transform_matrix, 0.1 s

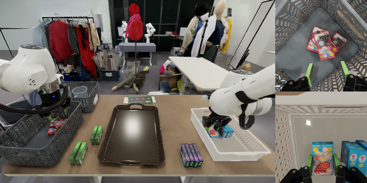R 454 -397 20, 8 1 -100, 4 -100 0, 45. L 452 407 112, 11 14 -99, 76 -65 -1, 58. Camera -17 0 532, 86 0 -51, 1 -100 0
right matrix: 0.996 0.042 0.083 0.454 0.042 -0.999 0.008 -0.397 0.083 -0.005 -0.997 0.020; gripper: 0.045
left matrix: 0.642 0.759 0.106 0.452 0.747 -0.651 0.135 0.407 0.171 -0.008 -0.985 0.112; gripper: 0.058

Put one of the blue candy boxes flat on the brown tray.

right matrix: 0.996 0.043 0.082 0.454 0.043 -0.999 0.008 -0.397 0.082 -0.005 -0.997 0.020; gripper: 0.044
left matrix: 0.642 0.760 0.105 0.452 0.747 -0.650 0.137 0.407 0.172 -0.009 -0.985 0.112
